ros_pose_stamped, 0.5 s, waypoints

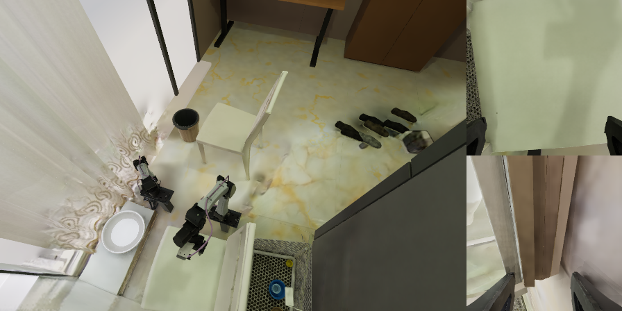R 28 -364 23, 89 24 -40, -40 -3 -92, 42. L 279 195 641, 46 0 -89, -1 -100 -1, 89. Camera 376 445 1812, -49 -17 -85, -32 95 0
right_pose: {position: {x: 0.0275, y: -0.3637, z: 0.0234}, orientation: {x: -0.644, y: 0.532, z: -0.318, w: 0.448}}
right_gripper: {position: 0.0417}
left_pose: {position: {x: 0.2786, y: 0.1951, z: 0.6412}, orientation: {x: -0.971, y: 0.005, z: -0.237, w: 0.003}}
left_gripper: {position: 0.0894}

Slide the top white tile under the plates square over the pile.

right_pose: {position: {x: 0.0348, y: -0.3584, z: 0.0328}, orientation: {x: -0.629, y: 0.531, z: -0.320, w: 0.469}}
right_gripper: {position: 0.0428}
left_pose: {position: {x: 0.2785, y: 0.1952, z: 0.6414}, orientation: {x: -0.971, y: 0.005, z: -0.237, w: 0.003}}
left_gripper: {position: 0.0896}
